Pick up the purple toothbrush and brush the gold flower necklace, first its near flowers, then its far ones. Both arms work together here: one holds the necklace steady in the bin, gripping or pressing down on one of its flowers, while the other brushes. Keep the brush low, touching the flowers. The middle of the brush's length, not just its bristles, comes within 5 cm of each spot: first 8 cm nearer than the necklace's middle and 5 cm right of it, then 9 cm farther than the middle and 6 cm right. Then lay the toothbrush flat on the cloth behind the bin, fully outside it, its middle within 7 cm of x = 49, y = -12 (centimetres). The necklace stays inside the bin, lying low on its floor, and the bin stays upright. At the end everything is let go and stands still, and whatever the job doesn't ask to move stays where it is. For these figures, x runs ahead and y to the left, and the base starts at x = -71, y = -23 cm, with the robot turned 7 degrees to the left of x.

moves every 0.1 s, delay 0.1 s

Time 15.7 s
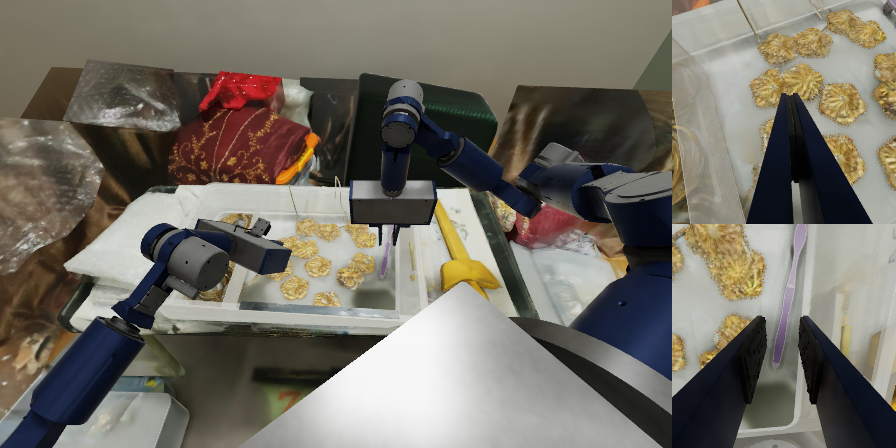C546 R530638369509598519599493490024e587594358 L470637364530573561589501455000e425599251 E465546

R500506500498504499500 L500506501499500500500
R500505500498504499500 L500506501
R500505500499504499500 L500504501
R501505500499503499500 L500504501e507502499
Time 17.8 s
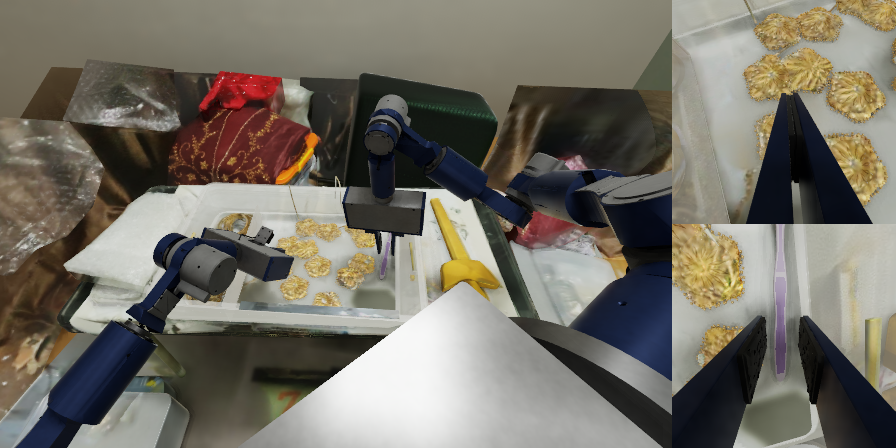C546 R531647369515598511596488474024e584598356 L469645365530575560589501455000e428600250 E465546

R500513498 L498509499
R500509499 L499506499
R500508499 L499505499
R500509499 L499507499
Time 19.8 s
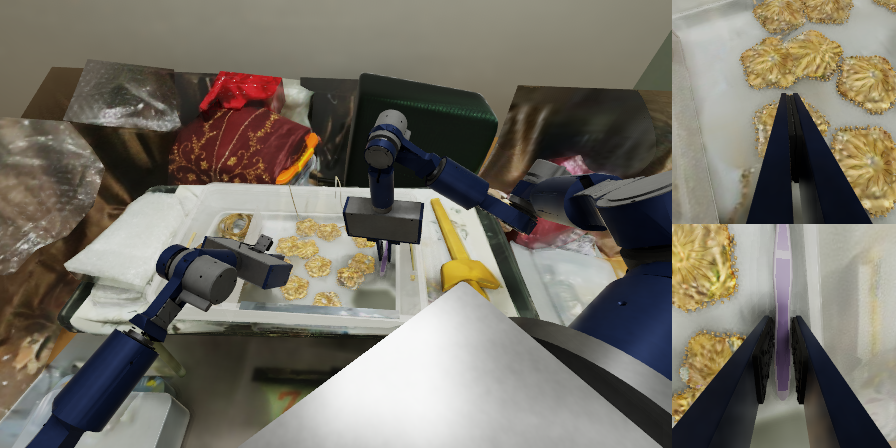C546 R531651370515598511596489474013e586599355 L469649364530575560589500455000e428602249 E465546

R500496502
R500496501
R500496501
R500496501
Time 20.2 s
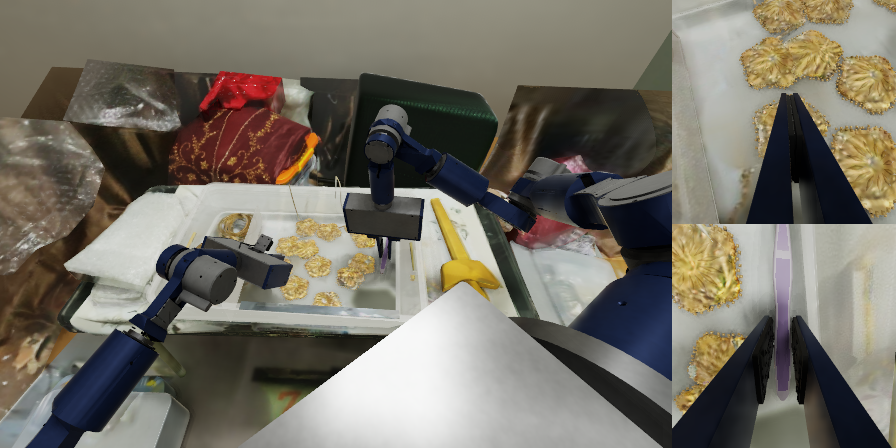C546 R531649370515598511596489474013e585599355 L469649364530575560589500455000e428602249 E465546

R500496501
R500496501
R500496501
R500496501
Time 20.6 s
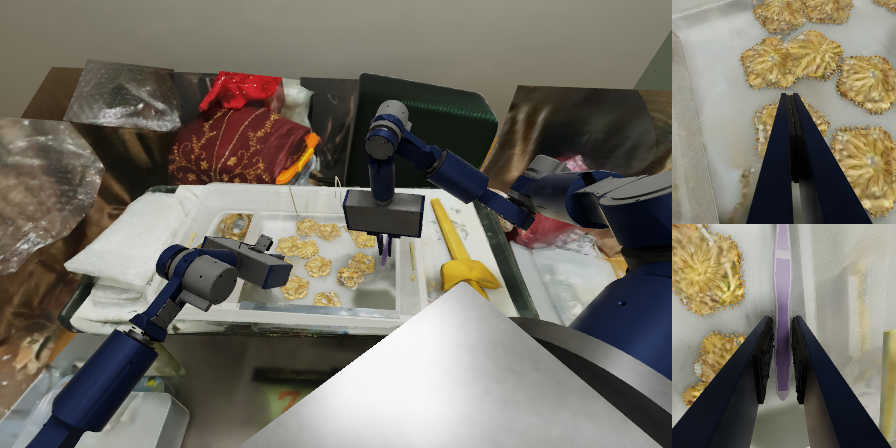C546 R531647371515598511596489474013e585598356 L469649364530575560589500455000e428602249 E465546

R500496501
R500498501
hold
hold
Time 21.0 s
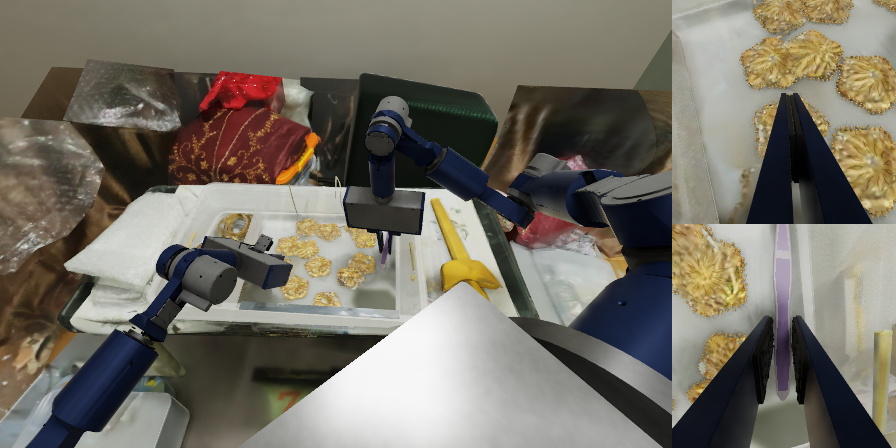C546 R531646371515598511596489475013e584597356 L469649364530575560589500455000e428602249 E465546

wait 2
R497497495499495500490
R494494491498491500490
R495495494499494500490
R495497494499494501490
R493497491498491501490
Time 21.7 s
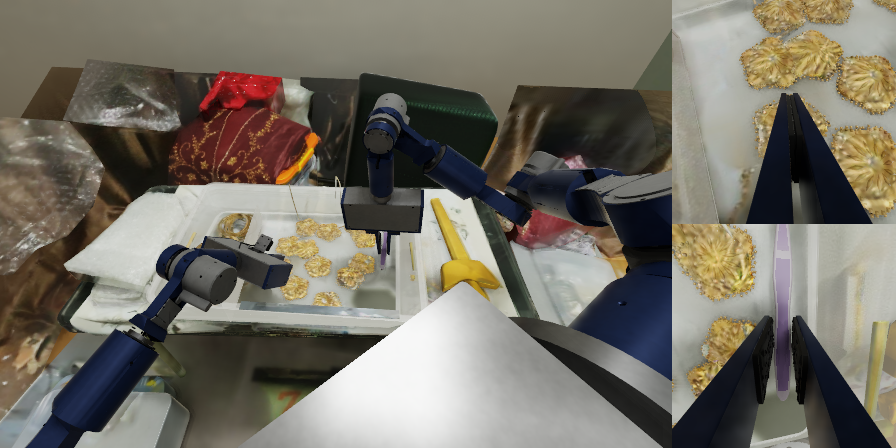C546 R528644368513599510598489487013e583596357 L469649364530575560589500455000e428602249 E465546

R492496489498490501490
R493496491498492501490
R493498491498492501490
R492499489498490501490
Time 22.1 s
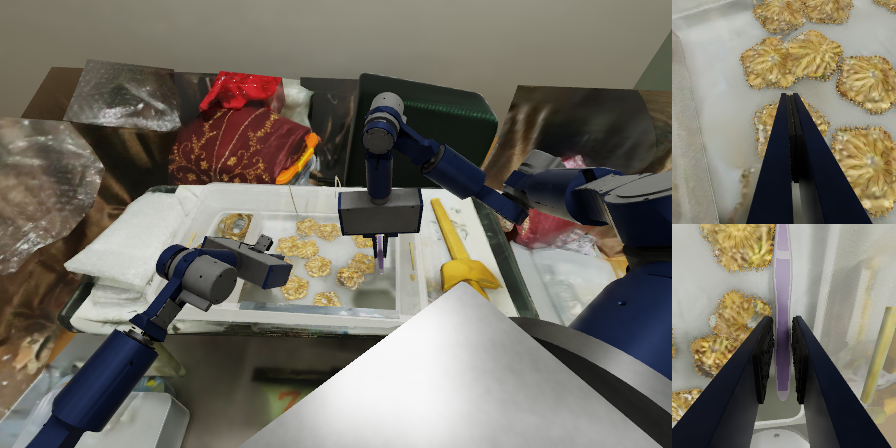C546 R526643364510599509599490499013e581596357 L469649364530575560589500455000e428602249 E465546

R491499489498490501490
R492499491499492500490
R493500490499492500490
R492500489498490501490
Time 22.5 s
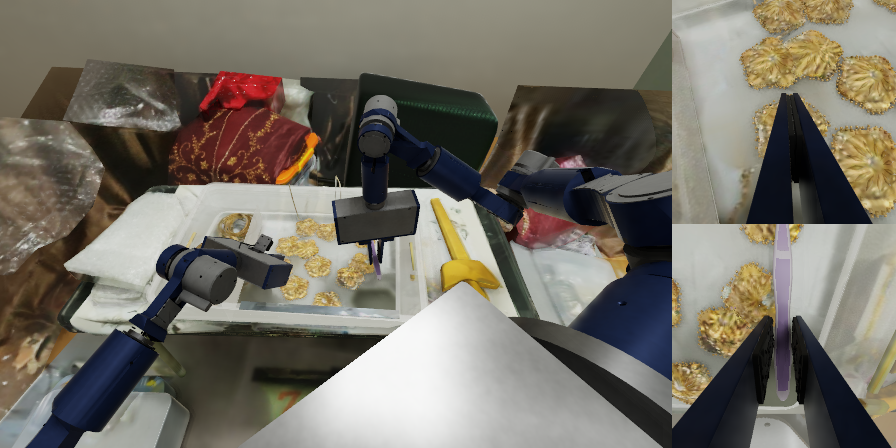C546 R522643359508599508598491515013e579597357 L469649364530575560589500455000e428602249 E465546

R492500489498490501490
R493501491498492501490
R492501491498492501490
R492500489498490501490
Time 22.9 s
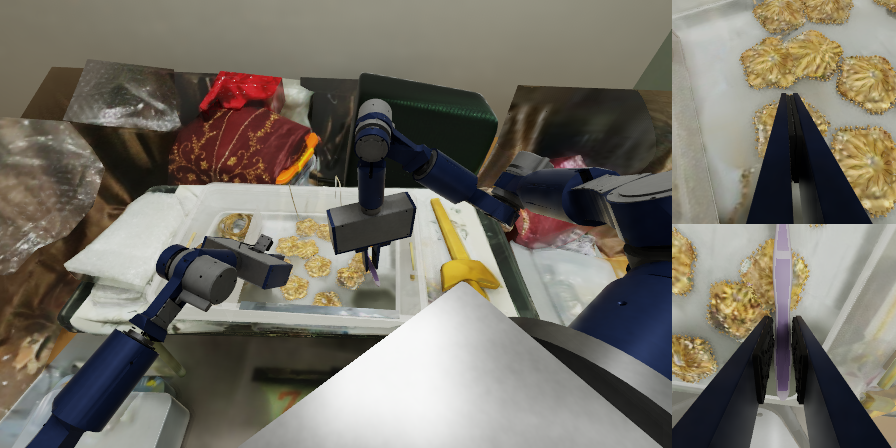C546 R519643355507600506596492527013e577597357 L469649364530575560589500455000e428602249 E465546

R491500488498490501490
R492500490498492501490
R493501491498492501490
R492501490498490501490
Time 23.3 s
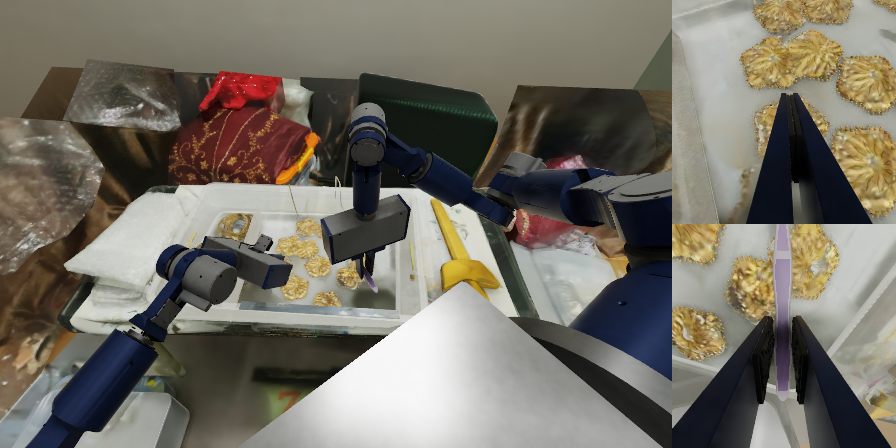C546 R516643350504600504591494540013e575597356 L469649364530575560589500455000e428602249 E465546

R491501489499490501490
R493501490499492501490
R494505491498491500490
R493508491498490500490
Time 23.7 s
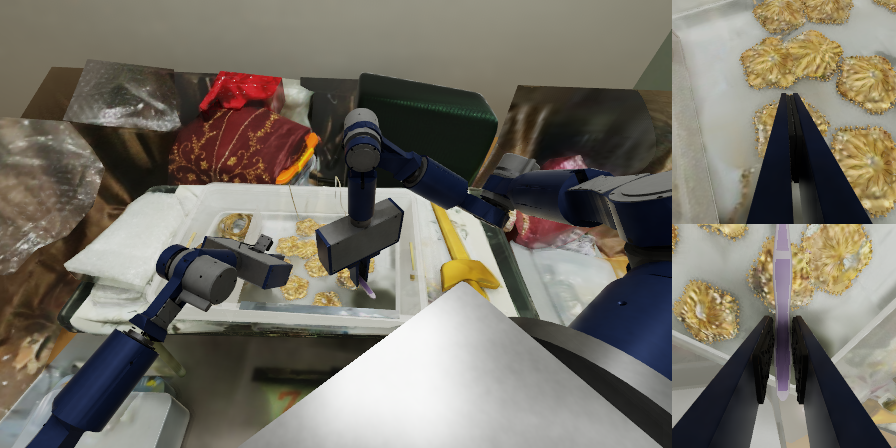C546 R513644346503600502584496554013e573598356 L469649364530575560589500455000e428602249 E465546

R493508491498490501490
R495506494498493501490
R497507496499494501490
R497510496499493501490
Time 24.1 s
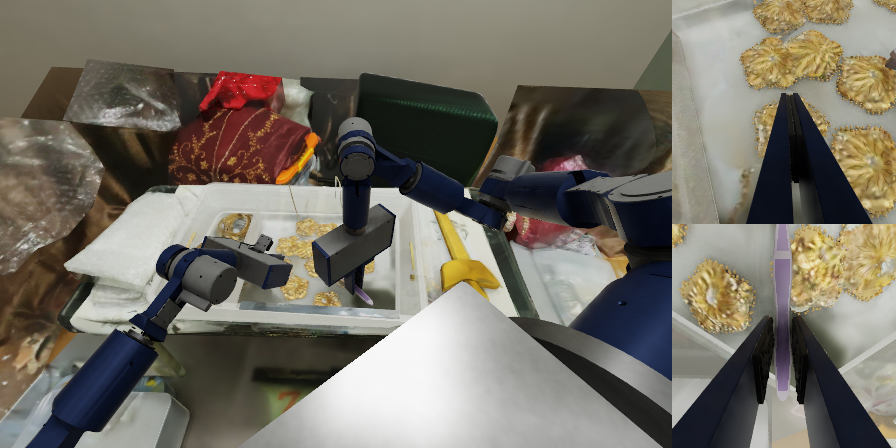C546 R510647343501600500577499564013e572599355 L469649364530575560589500455000e428602249 E465546

R495506502499496500490
R492502508
R493501507
R493500507
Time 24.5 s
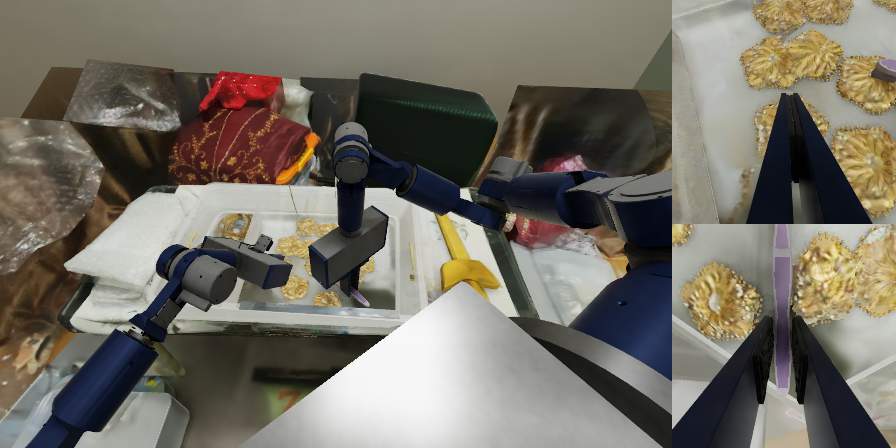C546 R507649345502600499575500567013e571599355 L469649364530575560589500455000e428602249 E465546

R492500510
R494500508
R501500498
R507500491
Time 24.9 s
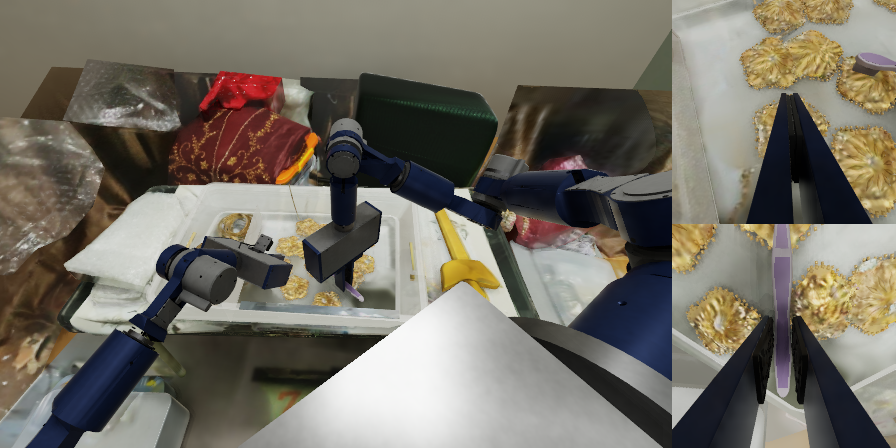C546 R506648346501600499575500567013e570598355 L469649364530575560589500455000e428602249 E465546

R507501492
R507501493
R508501491
R507501493
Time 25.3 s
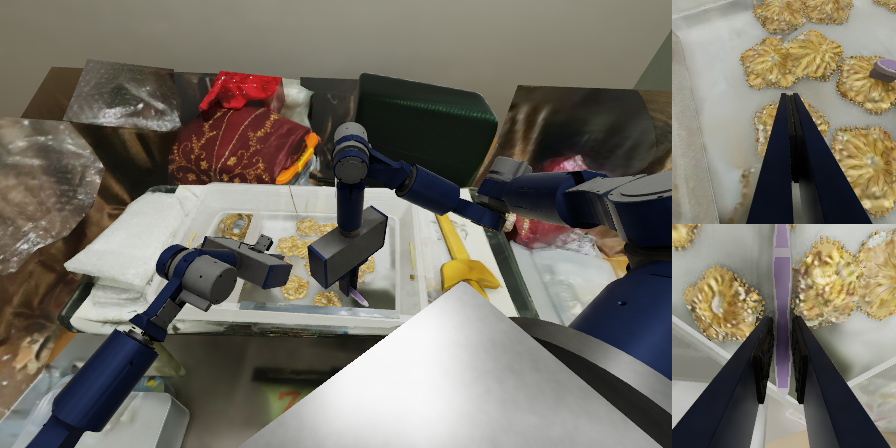C546 R509649343501600499575500567013e571599355 L469649364530575560589500455000e428602249 E465546

R499500502
R493500508
R494500507
R493501507
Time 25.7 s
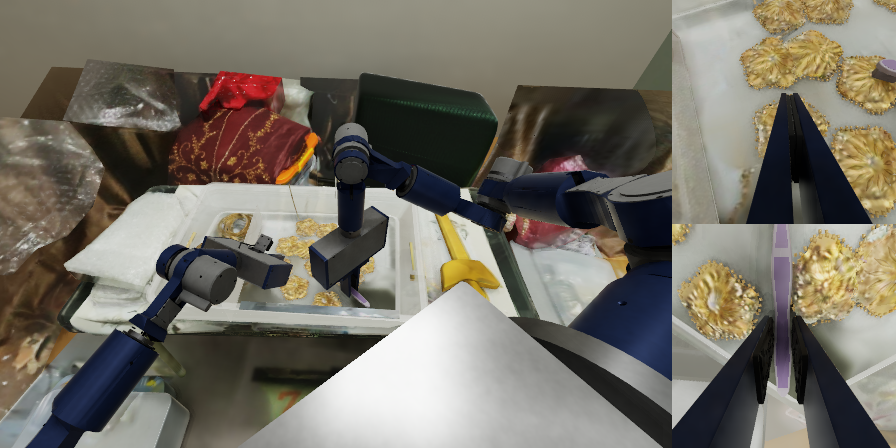C546 R507649345502600499575500567013e571599355 L469649364530575560589500455000e428602249 E465546

R491501510
R493500508
R495497500500494500490
R496495494500488500490
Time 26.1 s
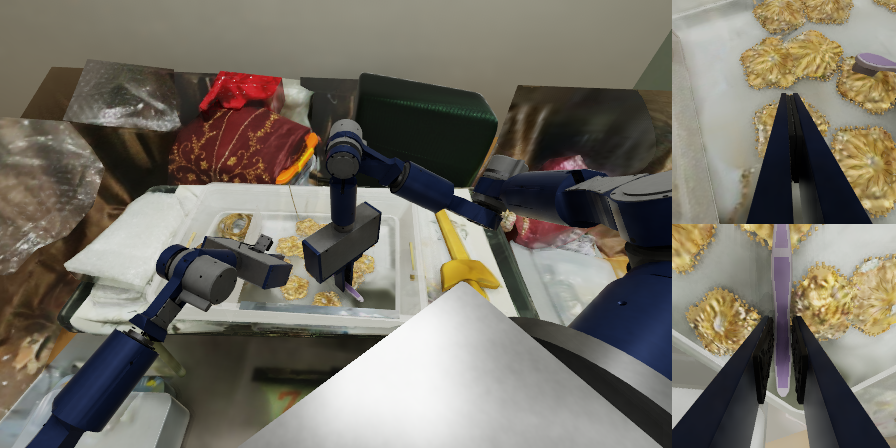C546 R505648347501600499572500569013e569598355 L469649364530575560589500455000e428602249 E465546

R495497492500484500490
R494500491500482500490
R494501491500482500490
R494501491500482500490
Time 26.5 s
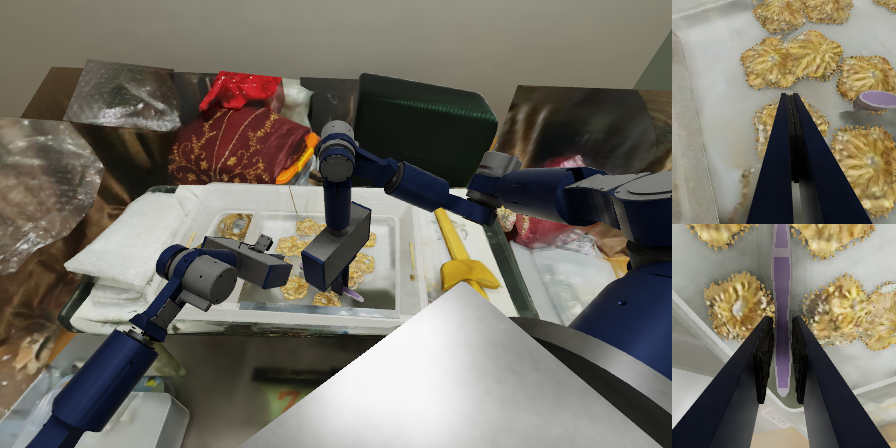C546 R503648343502600500551499586013e566597356 L469649364530575560589500455000e428602249 E465546

R495503492500484500490
R495505493500486500490
R503503494500493500490
R511501495
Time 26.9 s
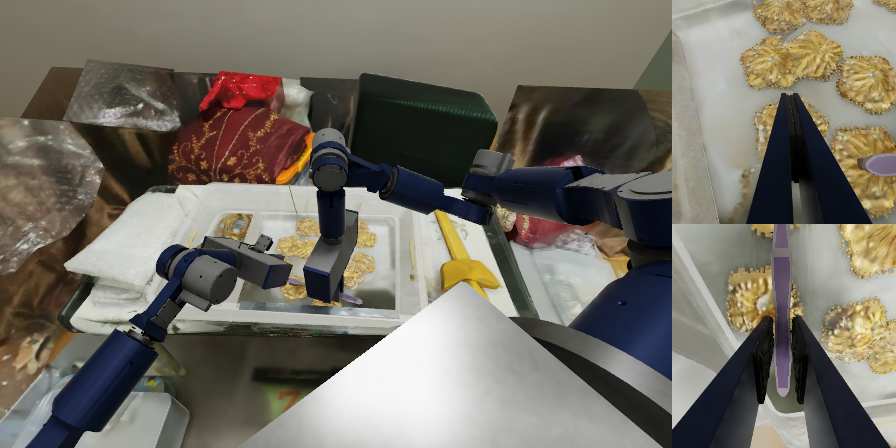C546 R501649340501600500534499594013e565596356 L469649364530575560589500455000e428602249 E465546

R509501497
R509501497
R511501496
R510500497
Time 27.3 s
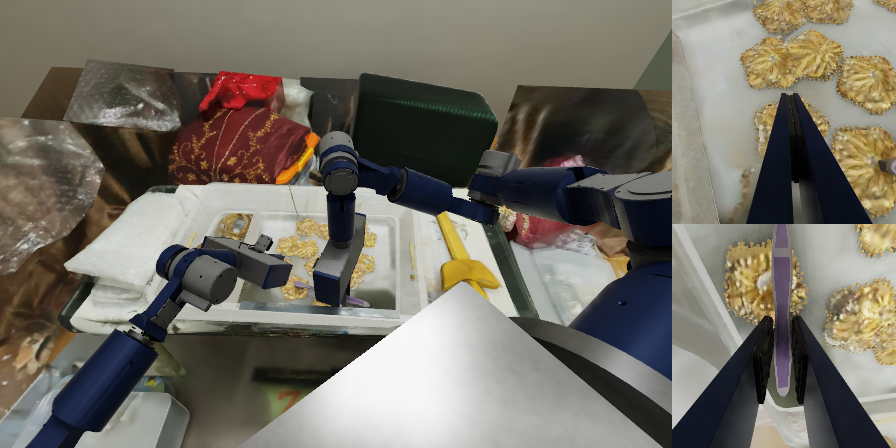C546 R506649339502600500534499594013e568597356 L469649364530575560589500455000e428602249 E465546

R501500500
R494501502
R492501502
R493500502
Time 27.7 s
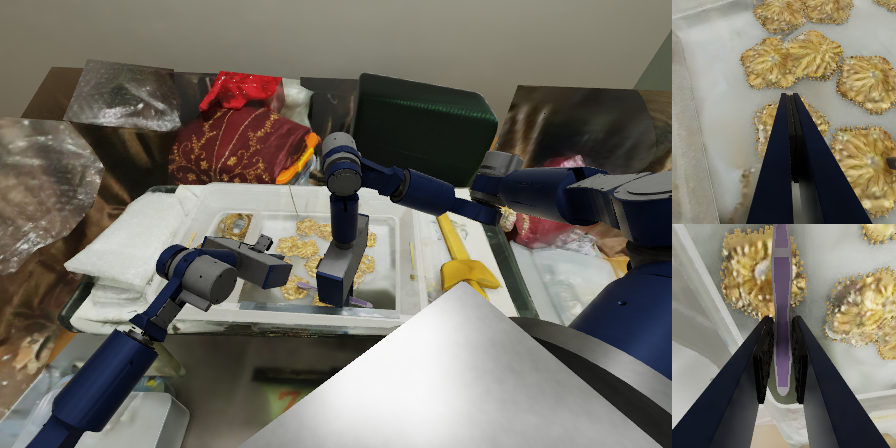C546 R505649339502600500534499594013e568597356 L469649364530575560589500455000e428602249 E465546

R494500502
R494500502
R494500502
R495501502
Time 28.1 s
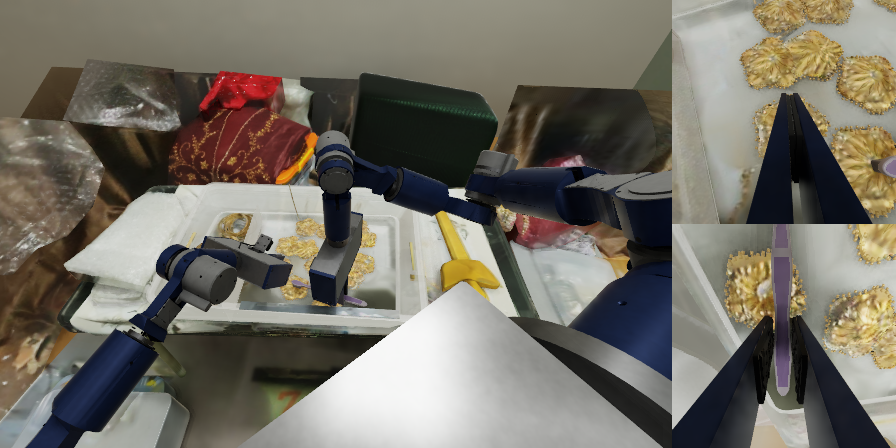C546 R502649340502600500534499594013e566596356 L469649364530575560589500455000e428602249 E465546

R496501502
R496500502
R497500501
R499494500
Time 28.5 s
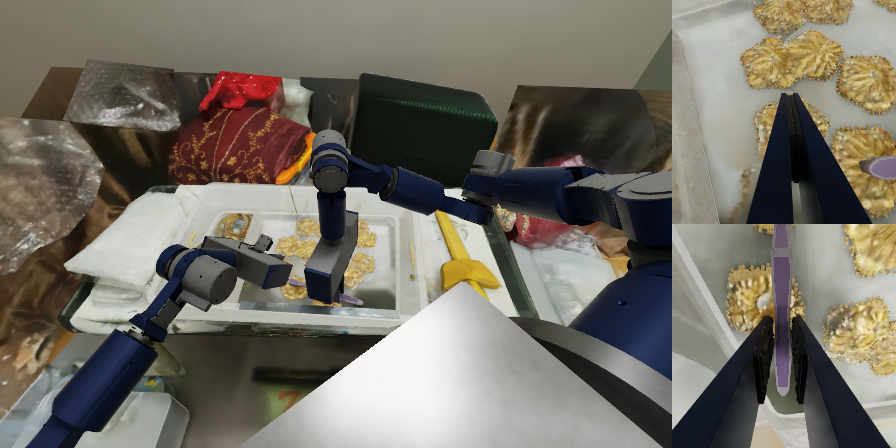C546 R501649340502600500534499594013e564596356 L469649364530575560589500455000e428602249 E465546

R500488500
R500491500
R499497500
hold
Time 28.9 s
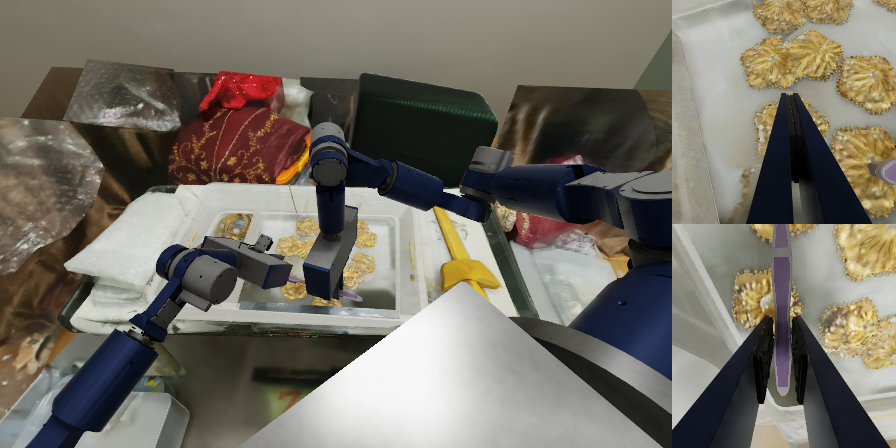C546 R501646341502600500534499594013e564595356 L469649364530575560589500455000e428602249 E465546

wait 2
R503500505500499500490
R505500511500498500490
R506500513500498499490
R505500511
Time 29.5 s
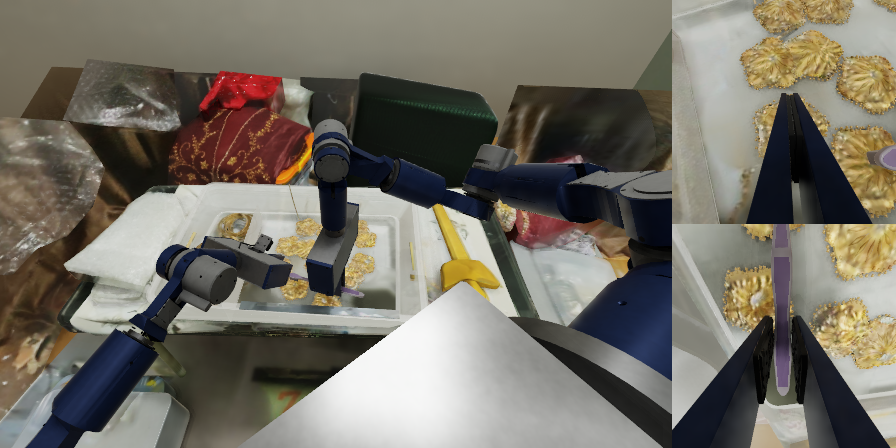C546 R503646345503600500531499595013e566593357 L469649364530575560589500455000e428602249 E465546

R504500511500498499490
R505501512
R505501513499498500490
R505500513
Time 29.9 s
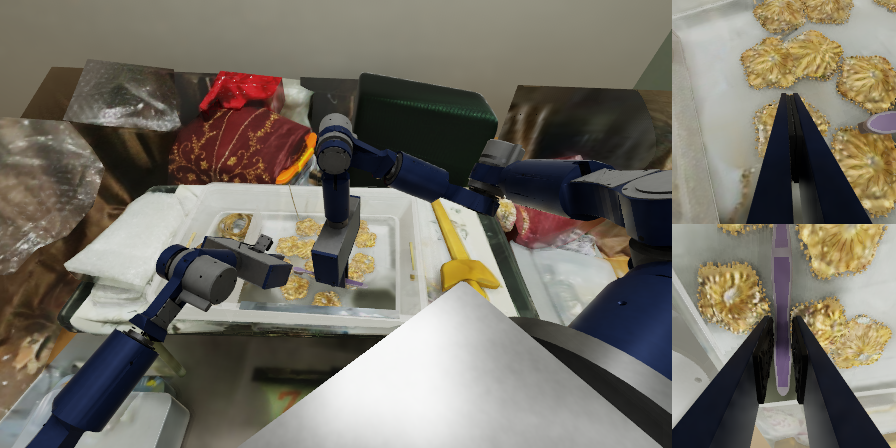C546 R505646350504600499528499596013e568592358 L469649364530575560589500455000e428602249 E465546

R505500513500499499490
R505500513500498499490
R504500508
R503500509
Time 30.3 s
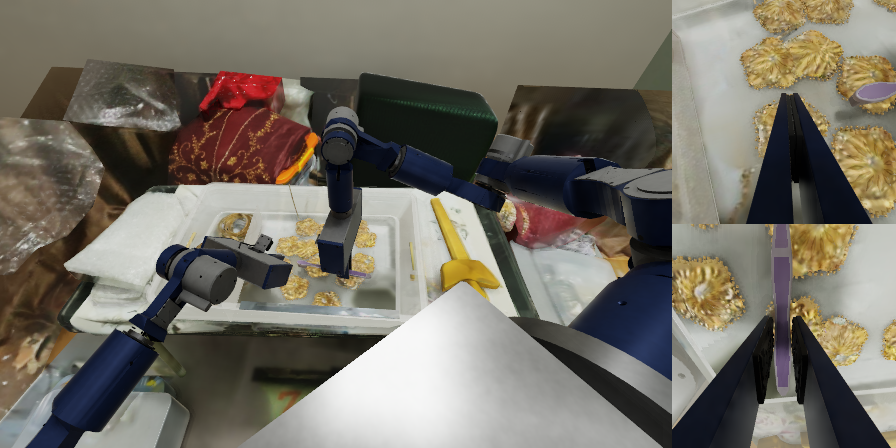C546 R506646354505600499526499597013e570590359 L469649364530575560589500455000e428602249 E465546

R502500512500499499490
R503500513
R503500514500499499490
R503500514
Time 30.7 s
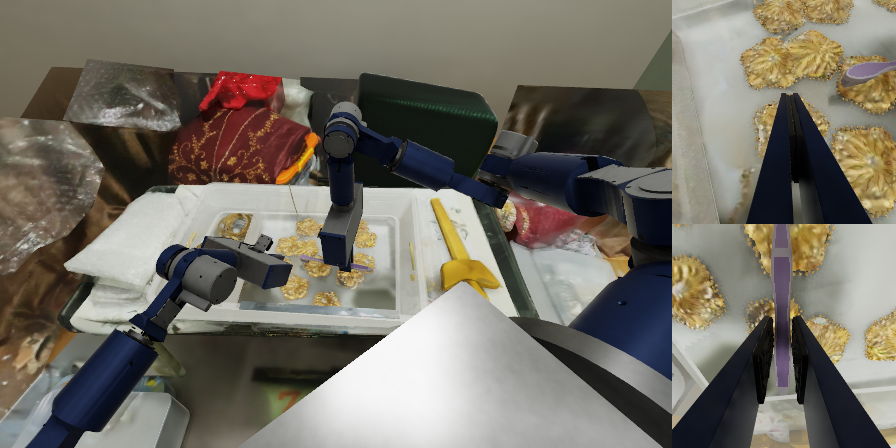C546 R508646360506600499524499597013e571589360 L469649364530575560589501455000e428602249 E465546

R503500513500499500490
R503500509
R502500509
R501500512500499499490
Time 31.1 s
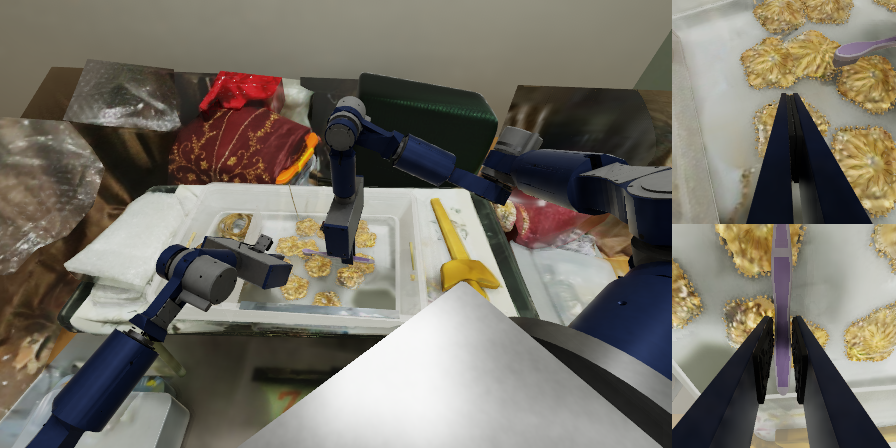C546 R508646364506600499523499597013e572587361 L469649364530575560589501455000e428602249 E465546

R501500514
R502500514500499499490
R502500514
R502500514
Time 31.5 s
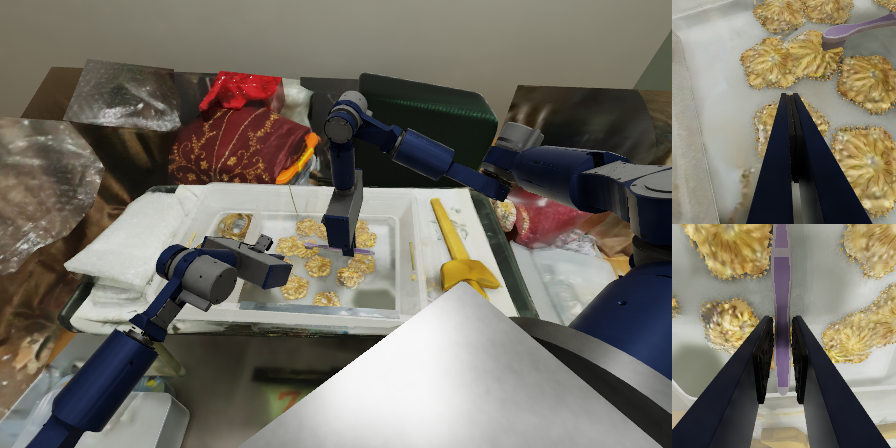C546 R509646371508600499522499598013e571586361 L469649364530575560589501455000e428602249 E465546

R501500509500499500490
R500501509
R501502512500498499490
R501502514
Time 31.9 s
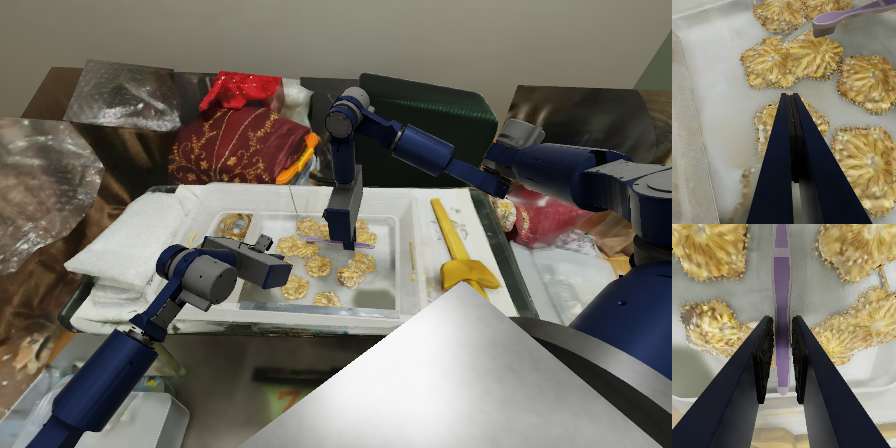C546 R510647376508600499520499598013e571584362 L469649364529575560589501455000e428602249 E465546

R500501514500499499490
R501501513500498499490
R501502513
R501501509
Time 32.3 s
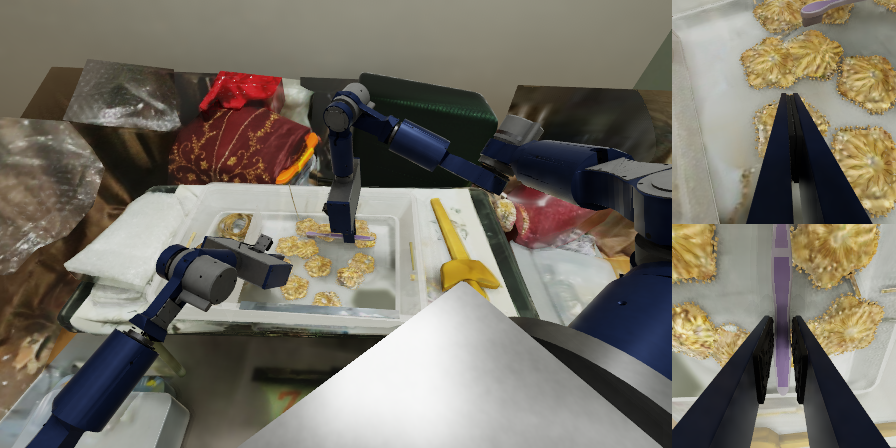C546 R510647381510600500518499598013e569583362 L469649364529575560589501455000e428602249 E465546

R500501509499499499490
R500502512
R501502514500499500490
R501502514500498500490
